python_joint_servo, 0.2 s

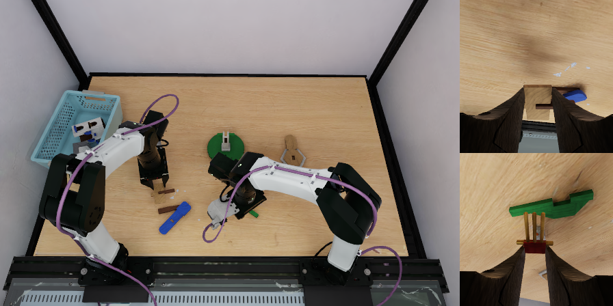R joints 56 104 69 -57 0 -71, 199 -79 63, 0 -2 -100, 80 59 -1, 23. L joints -17 98 62 -51 -1 -29, 257 215 60, 6 2 -100, 22 -98 0, 31. Camera -152 0 963, 50 -1 -87, 0 -100 1
right.servo_j([0.971, 1.807, 1.206, -0.998, 0.005, -1.243])
right.gripper.move(0.023)
left.servo_j([-0.291, 1.704, 1.083, -0.894, -0.021, -0.509])
left.gripper.move(0.031)

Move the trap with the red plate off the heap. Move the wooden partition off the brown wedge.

right.servo_j([0.967, 1.798, 1.196, -0.998, 0.005, -1.249])
right.gripper.move(0.000)
left.servo_j([-0.286, 1.711, 1.081, -0.889, -0.018, -0.500])
left.gripper.move(0.000)
